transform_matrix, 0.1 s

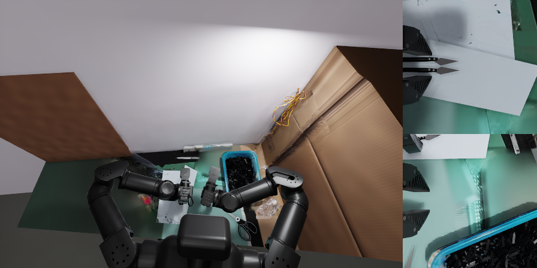R 281 -40 108, 18 -2 -98, -22 -98 -1, 29. L 279 113 26, 2 16 -99, 1 -99 -16, 33. Camera 71 12 1225, 46 2 -89, 7 -100 2
right matrix: 0.960 -0.217 0.175 0.281 -0.216 -0.976 -0.024 -0.040 0.176 -0.015 -0.984 0.108; gripper: 0.029
left matrix: 1.000 0.012 0.021 0.279 0.008 -0.986 0.165 0.113 0.022 -0.165 -0.986 0.026; gripper: 0.033

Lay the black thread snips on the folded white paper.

right matrix: 0.960 -0.217 0.176 0.281 -0.216 -0.976 -0.024 -0.040 0.177 -0.015 -0.984 0.108; gripper: 0.030
left matrix: 1.000 0.013 0.018 0.279 0.010 -0.987 0.162 0.113 0.020 -0.162 -0.987 0.038; gripper: 0.040
